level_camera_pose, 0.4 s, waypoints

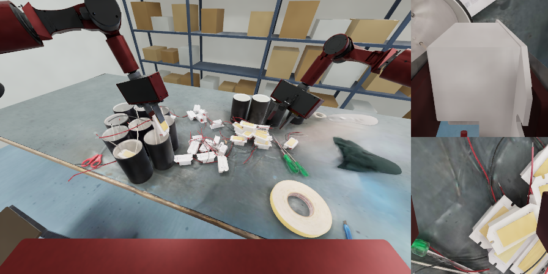R 301 343 482, -34 94 -8, -49 -10 87, 62. L -173 292 423, 27 96 -11, 87 -29 -40, 27. Base. Head 0 42. Camera 548, 0 67 74, 100 -1 0
R575586370466594492451490587062 L457573356527596489587471460027 B500500500 E500500

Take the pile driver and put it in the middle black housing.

R601596379494600495433500574062 L450573357516598492587482454000 E500499
